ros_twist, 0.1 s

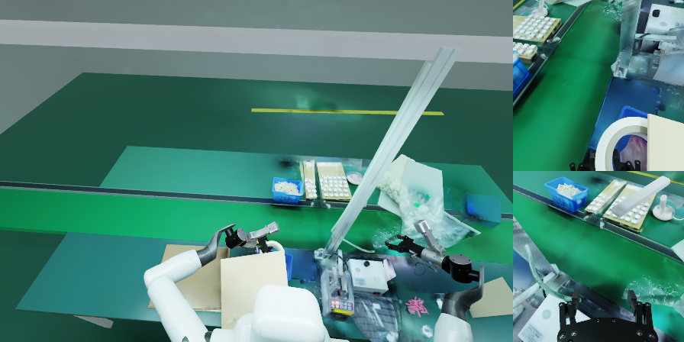R 459 -532 279, 68 40 -61, 50 -86 -1, 71. L 460 29 149, 29 -60 -75, -94 -34 -8, 26. Camera -56 70 1248, 68 4 -73, 7 -100 1

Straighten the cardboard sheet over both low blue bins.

right_twist: {linear: {x: 0.000, y: 0.000, z: 0.000}, angular: {x: 0.00, y: 0.00, z: 0.00}}
right_gripper: {position: 0.071}
left_twist: {linear: {x: 0.033, y: 0.009, z: 0.015}, angular: {x: 0.00, y: -0.04, z: 0.03}}
left_gripper: {position: 0.000}
